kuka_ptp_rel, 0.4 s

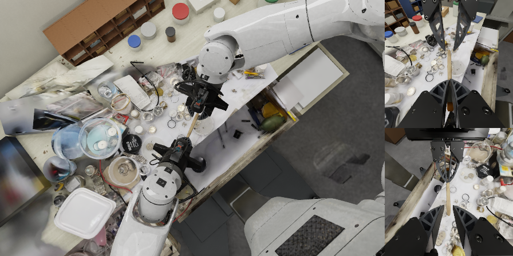R joints 0 -54 -35 -89 40 2 47, 361 -55 121, -21 45 -87, 90 43 0, 20. L joints 65 -35 -24 -117 -41 37 -4, 320 27 96, 29 -58 -76, -89 -45 0, 8. Camera 262 51 895, 9 -8 -99, -64 -77 0

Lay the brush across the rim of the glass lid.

R: PTP_REL {A1 -1.01, A2 9.33, A3 2.36, A4 -19.70, A5 12.85, A6 27.73, A7 -22.85}
R: GRIP(20.8)
L: PTP_REL {A1 6.62, A2 7.80, A3 -3.00, A4 -2.45, A5 -6.07, A6 -6.21, A7 7.93}
L: GRIP(0.0)
